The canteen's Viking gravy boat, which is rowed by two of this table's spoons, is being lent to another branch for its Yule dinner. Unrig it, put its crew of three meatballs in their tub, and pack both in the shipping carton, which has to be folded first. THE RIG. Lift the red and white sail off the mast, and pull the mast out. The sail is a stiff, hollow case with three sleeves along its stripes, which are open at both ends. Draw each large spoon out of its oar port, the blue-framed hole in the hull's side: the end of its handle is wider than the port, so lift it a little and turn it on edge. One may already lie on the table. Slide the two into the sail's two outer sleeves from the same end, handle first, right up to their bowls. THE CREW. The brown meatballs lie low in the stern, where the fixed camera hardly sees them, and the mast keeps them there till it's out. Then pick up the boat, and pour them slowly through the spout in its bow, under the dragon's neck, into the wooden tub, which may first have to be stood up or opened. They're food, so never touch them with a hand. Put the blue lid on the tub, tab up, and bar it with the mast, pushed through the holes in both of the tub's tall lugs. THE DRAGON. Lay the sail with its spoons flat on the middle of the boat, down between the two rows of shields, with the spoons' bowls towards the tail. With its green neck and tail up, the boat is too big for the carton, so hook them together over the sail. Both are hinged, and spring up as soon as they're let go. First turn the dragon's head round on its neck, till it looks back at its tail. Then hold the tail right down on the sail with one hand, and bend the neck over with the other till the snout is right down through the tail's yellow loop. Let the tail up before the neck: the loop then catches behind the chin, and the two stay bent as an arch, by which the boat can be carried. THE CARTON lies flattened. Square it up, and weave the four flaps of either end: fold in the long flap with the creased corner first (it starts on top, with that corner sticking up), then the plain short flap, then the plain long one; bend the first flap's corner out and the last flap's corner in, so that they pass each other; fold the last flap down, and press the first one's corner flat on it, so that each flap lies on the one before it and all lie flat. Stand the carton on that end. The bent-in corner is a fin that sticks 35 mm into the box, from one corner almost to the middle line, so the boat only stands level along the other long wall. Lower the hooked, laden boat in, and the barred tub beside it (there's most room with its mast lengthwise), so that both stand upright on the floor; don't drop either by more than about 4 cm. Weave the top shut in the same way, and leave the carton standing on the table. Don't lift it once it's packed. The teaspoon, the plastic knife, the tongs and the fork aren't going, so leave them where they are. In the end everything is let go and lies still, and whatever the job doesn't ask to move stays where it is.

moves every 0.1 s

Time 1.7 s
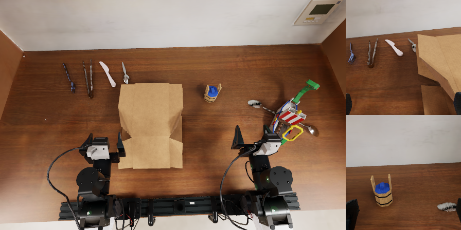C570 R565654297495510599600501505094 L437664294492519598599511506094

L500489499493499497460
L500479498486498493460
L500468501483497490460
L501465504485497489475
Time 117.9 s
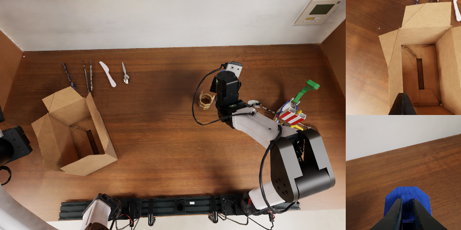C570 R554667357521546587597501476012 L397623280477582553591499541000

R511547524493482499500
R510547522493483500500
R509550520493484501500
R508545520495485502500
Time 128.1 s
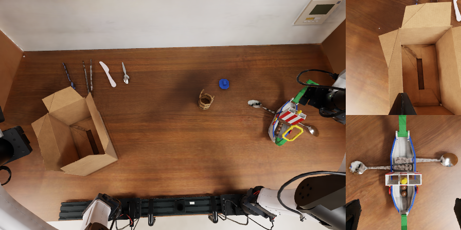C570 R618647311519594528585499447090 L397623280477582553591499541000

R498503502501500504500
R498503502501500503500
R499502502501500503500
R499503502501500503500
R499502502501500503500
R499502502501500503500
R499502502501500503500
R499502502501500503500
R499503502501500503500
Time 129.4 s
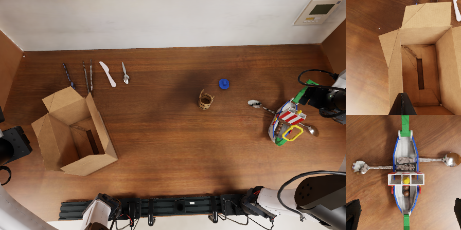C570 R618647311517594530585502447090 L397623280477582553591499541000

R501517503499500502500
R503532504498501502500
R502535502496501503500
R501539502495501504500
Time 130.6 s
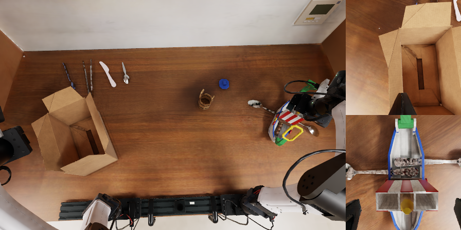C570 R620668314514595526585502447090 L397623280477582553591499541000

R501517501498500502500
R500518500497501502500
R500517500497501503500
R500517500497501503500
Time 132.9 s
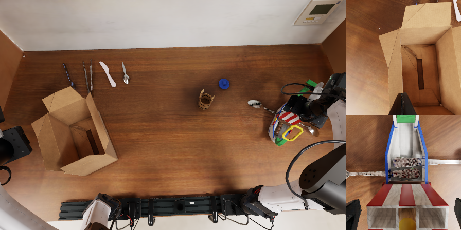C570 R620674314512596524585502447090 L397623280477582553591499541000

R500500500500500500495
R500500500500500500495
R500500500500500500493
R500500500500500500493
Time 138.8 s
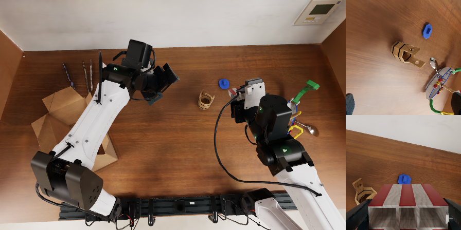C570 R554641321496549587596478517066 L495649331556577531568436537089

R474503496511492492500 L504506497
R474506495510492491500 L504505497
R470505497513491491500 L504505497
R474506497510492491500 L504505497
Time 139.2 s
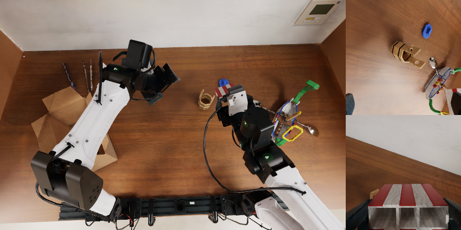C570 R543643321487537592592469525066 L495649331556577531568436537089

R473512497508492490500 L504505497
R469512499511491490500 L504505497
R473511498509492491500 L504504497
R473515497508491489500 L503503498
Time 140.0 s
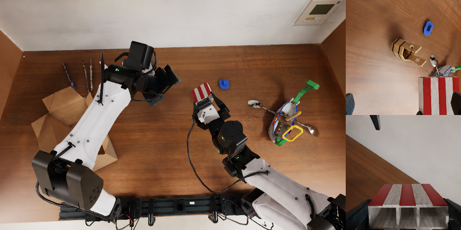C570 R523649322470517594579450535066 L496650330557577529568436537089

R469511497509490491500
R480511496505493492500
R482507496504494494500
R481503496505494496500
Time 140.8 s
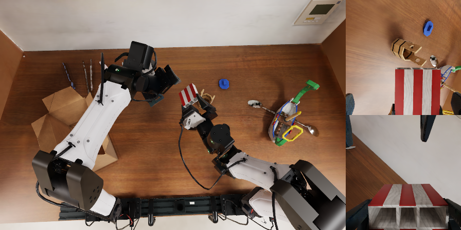C570 R513654323461511591569438537066 L496650330557577529568436537089

R485500497504495498500
R485500497503495498500
R486498497503495498500
R488495497503496499500
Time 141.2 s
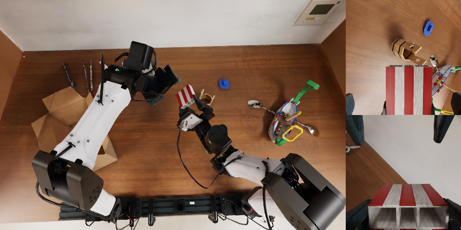C570 R511656323458511590566435538066 L496650330557577529568436537089

R490492497503497501500
R491492498502498501500
R492492498
R493492498
R493492498
R493492499
R493493498
R493492499
R493492499
R493493499
R493492499
R493492499
R493492499 L509506498500501500500
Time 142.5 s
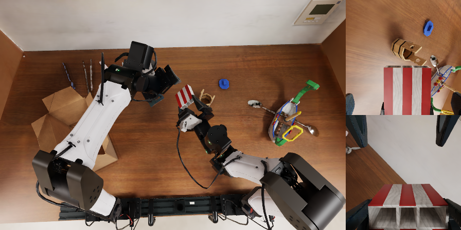C570 R510656322458510590566435538066 L496650330557577529568436537089

R493492499 L517511496499502500500
R493492499 L520514494498502500500
R495492500 L518513494498501500500
R497493501 L512509496
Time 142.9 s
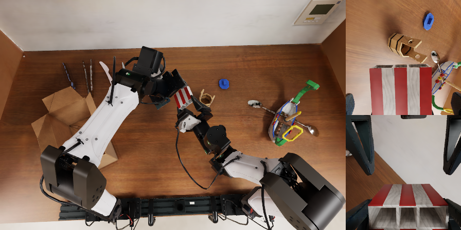C570 R509656322456510589565435539066 L503654329558577527568436535089

R498494501 L509508499
R499495500 L506507501
R499495501 L505508501
R499495501 L504508501
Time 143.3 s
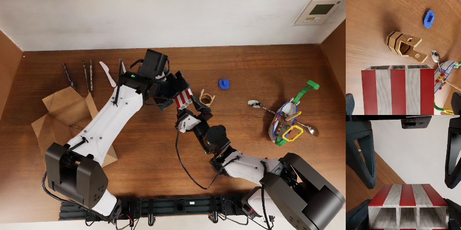C570 R509656322456510589565435539066 L506656328559576526568436535089

R499495501 L505508501
R499495501 L505508502
R499495501 L502506501
R499495501 L500503501
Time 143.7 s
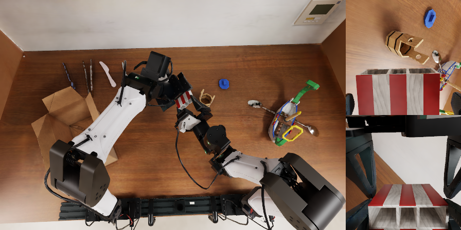C570 R508655322456509589565435539066 L507658329559577526568436535089

R499495501
R500496500
R500497500
R500498500
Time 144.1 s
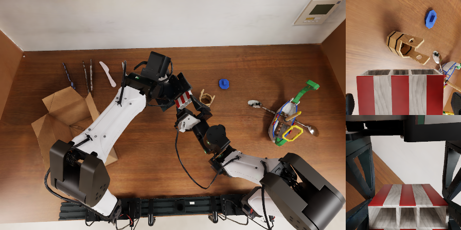C570 R508655322456509589565435539066 L507659329558577526568436535089

R500498500
R500497500
R500498500
R500497500
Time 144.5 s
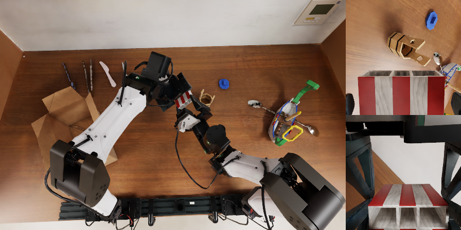C570 R508655322456509589565435539066 L507659329557577527569437536089

R500498500
R500498500
R500498500
R500498500
R500498500 L501499500500501499494
R500498500 L501499500500501499494
R500498500 L501499500500501499488
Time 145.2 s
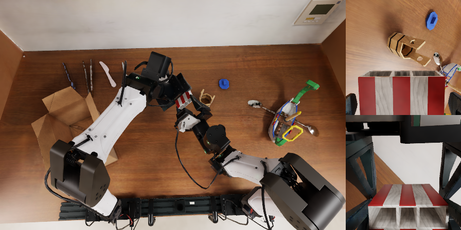C570 R508655322456509589565435539066 L507659329557577527569437536082

R500498500 L501499500500501499488
R501498500 L501499500501501499488
R501498500 L501499500500501499488
R501498500 L500500500500501500488
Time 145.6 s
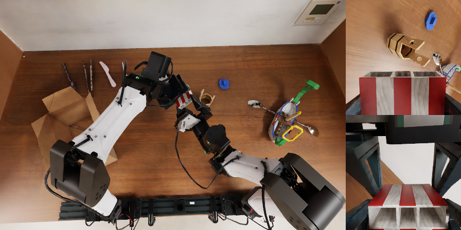C570 R508655322457509590566435538066 L507659329557577527568436536066

L500500499500501500488
L500499499500501500494
L500500499500501500494
L500499499500501500494
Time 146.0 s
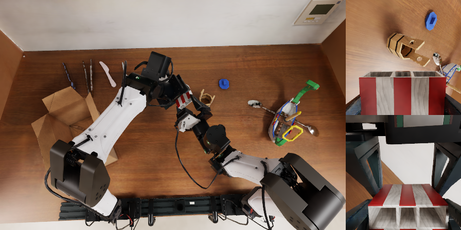C570 R508655322457509590566435538066 L507659329558577527568436536066

L500500499500501500504
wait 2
R500499500501500500525
R500499500501500500525
R500500500500500500513
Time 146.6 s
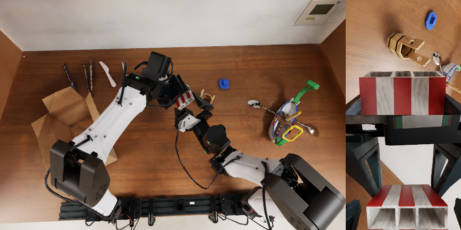C570 R508654322457508590566435538090 L507659329558577527568436536066

hold
hold
R500502500
R500503500
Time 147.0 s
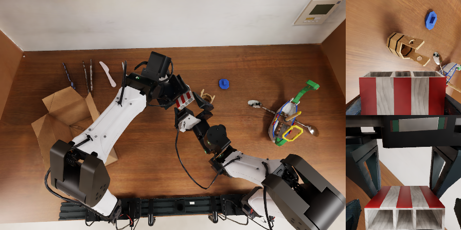C570 R508654322457508590566435538090 L507659329558577527569436535066

R500503500
R500503500
R500503500
R500503500
R500503500
R500503500
R500503500
R500502500
R500502500
R500502500
R500502500
R500502500
R507502487500500500495
R514502473499500500495
R520501461499500500493
R515498471500500500493
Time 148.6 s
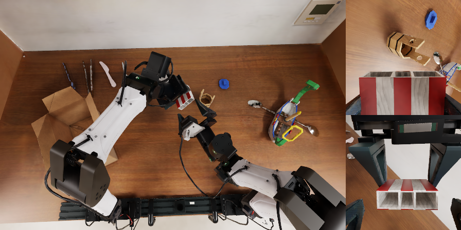C570 R511653314454507589565435539082 L507659329558577527569436535066

R523503482492502501493
R532509489483503500493
R536502494480503504493
R533494502480503507493
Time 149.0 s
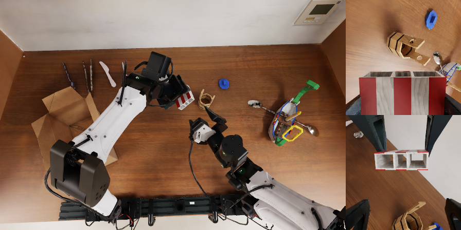C570 R522658310459528587564441549072 L507659329558577527569436535066

R525493507479501508493 L501495503508502498500
R521486510480500510493 L502491504515504497500
R519485510481499510493 L502488502520506496500
R519487509480499509493 L501480500523507496500
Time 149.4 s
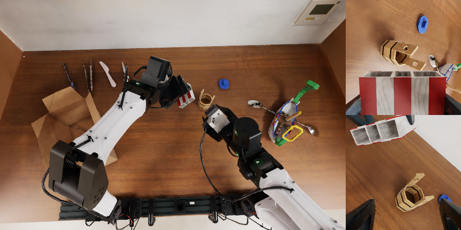C570 R533659313462550578569459559061 L508659332562571535567430523066

R519489508480498509493 L501474500525507496500
R519491508480498508493 L501476499524507496500
R520495508479498507493 L501479499524508497500
R520495509479497505493 L501480499523508497500
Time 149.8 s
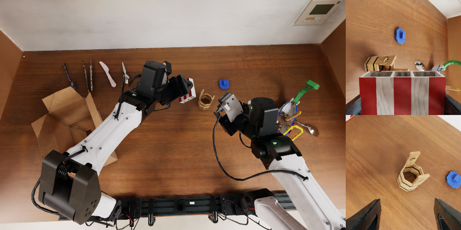C570 R542659316462568563573481565050 L510653334568556547564423499066

R524495511480496503493 L501480498524508497500
R527495512482496501493 L501479498524508496500
R531497513484494498493 L501480497523508497500
R534499514485493496493 L500481498522507497500
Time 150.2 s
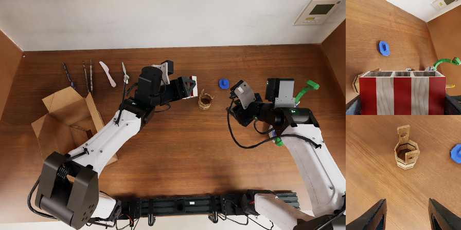C570 R553660318462582542574500567040 L512649335575539553558423475066

R527499512491493496494 L497483498517505498500
R529501512494492493500 L496484498516504498500
R533503510493491491500 L496483499518504497500
R535505511493492489500 L497483499517504497500
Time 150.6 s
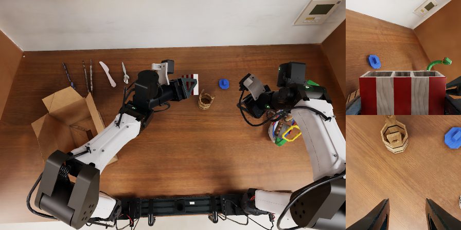C570 R563661322465589530571504571036 L513645336579526555553427458066

R539508511493491487500 L497487499516504498500
R542508510492491485500 L497489500516504498500
R542508510492492486500 L497492500515504499500
R544510510492492485500 L498498501514504499500
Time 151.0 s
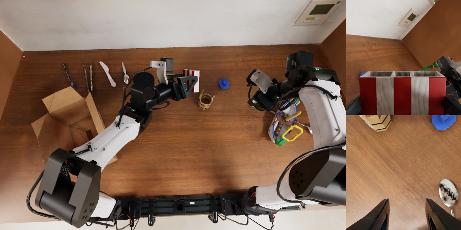C570 R574663326474595519566503575036 L514638337582511555548434442066

R546511509491492484500 L499499502515505499500
R544510508491492485500 L498501502513504499500
R545511507490492485500 L498501501513504500500
R547511507489492484500 L498499501514504499500
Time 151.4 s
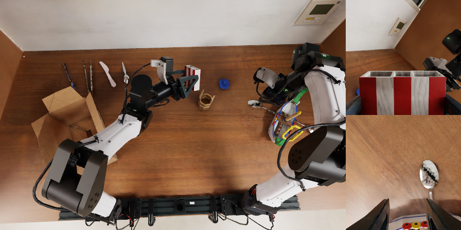C570 R587666329486599508562502579036 L515635338585499552543444429066

R545511506489492485500 L498498501513504499500
R542519504489493486500 L498500502513504499500
R540526503490493487500 L499498502514504499500
R537530501490494488500 L499496502514504499500
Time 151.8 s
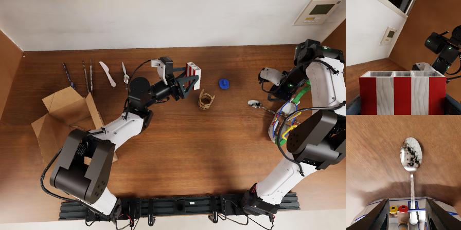C570 R598672332498600498557503582036 L515634338588489547537454419066

R528533499492495491500 L498494503513503499500
R518531498495497494500 L498491503512503498500
R511528495496498497500 L498489504511502498500
R506529489494499499500 L498490504509501498500
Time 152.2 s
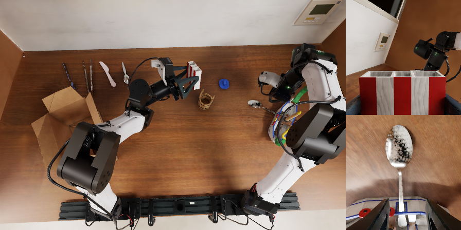C570 R603679334504600497555500583036 L516633338589483542533462414066

R505528489494499499500 L497491504508501499500
R504525489494499500500 L497491504507500499500
R504523489494499500500 L496491504507500499500
R504521490495499500500 L497492504506499499500
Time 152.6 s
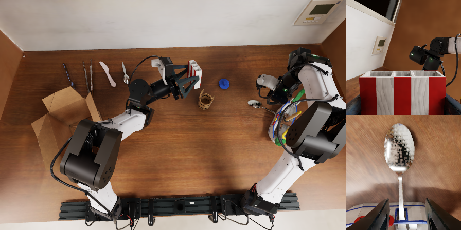C570 R603684334504600497555501584036 L516632338590480539531466411066

R504517490495499500500 L497490505510500498500
R503514489495500500500 L497487506514501497500
R504513490495500500500 L498487507516502497500
R504512490495500500500 L497492506510502498500
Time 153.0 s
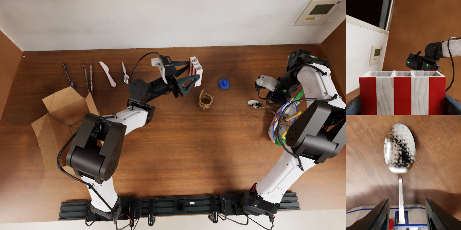C570 R603685334504600496555501584036 L517630339590472533527478407066

R504511490495500500500 L497495504506501499500
R504511490495500500500 L496495502503500499500
R504511490495500500500 L496494503
R504511490495500500500 L496494503
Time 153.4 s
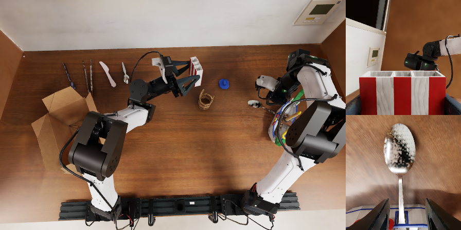C570 R603685334504600496555501584036 L517630339591472531526480406066

R504511490495500500500 L495494504
R503510491496500500500 L495494504
R501507494 L495494504502498499500
R500503497 L495494504502498499500
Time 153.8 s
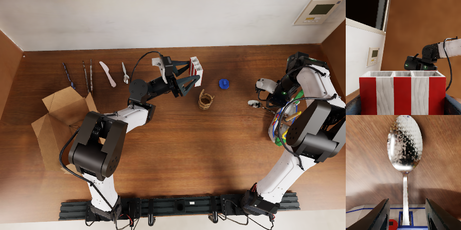C570 R604687332504600493555504583036 L517630339591472531526480406066

L495494504502498499500
L495494504502498499500
L495494504502498499500
L496494503
L498495502
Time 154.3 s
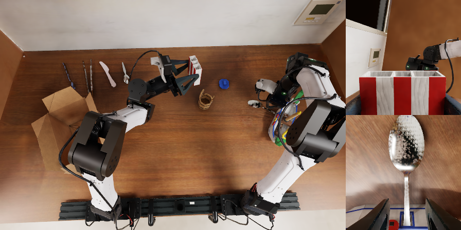C570 R604688331504600492555504584036 L516629340591471531526480406066

L499496501
L499496501
L499497501
L499497501
L499497501
L499498501
L499498501
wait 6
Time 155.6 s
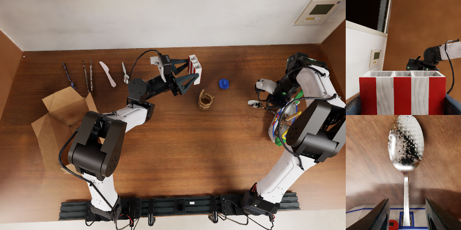C570 R604688332504600492555504584036 L516629340590471532527481406066

hold
hold
hold
R501509499
R502517499
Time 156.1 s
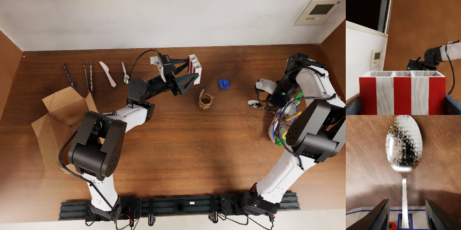C570 R604689332504600494555503584036 L516629340590471532527481406066

R502520497
R502519497
R501518497
R500516497498501500500
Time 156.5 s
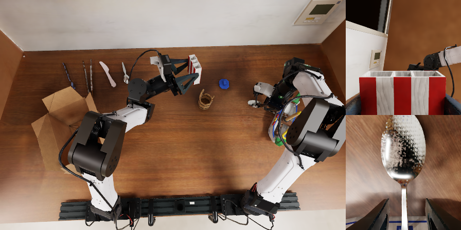C570 R604695332504600494555503584036 L516629340590471532527481406066

R500513497
R500512498
R500511499
R500512498
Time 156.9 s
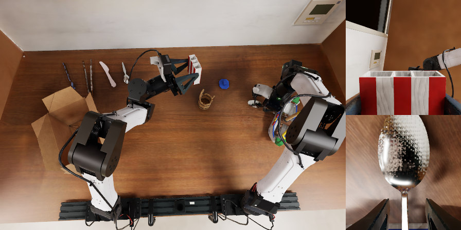C570 R605698331505600493555503584036 L516629340590471532527481406066

R500511498
R499508498
R500505499
R500504499
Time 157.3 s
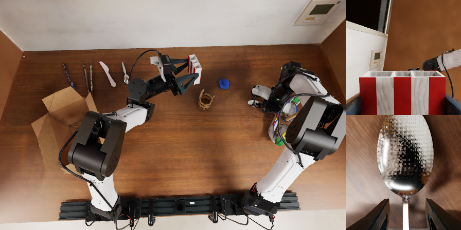C570 R605699331505600493555503584036 L516629340590471532527481406066

R500503499
R500503499
R500503499
R500503499
R500503499
R500503499
R500502500
hold
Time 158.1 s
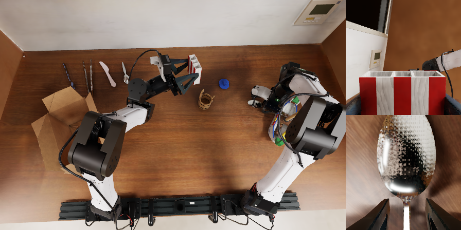C570 R605700331504600492555504584036 L516629340590471532527481406066

hold
R500500500500501500465
R500500500500501500465
R500500500500501500489
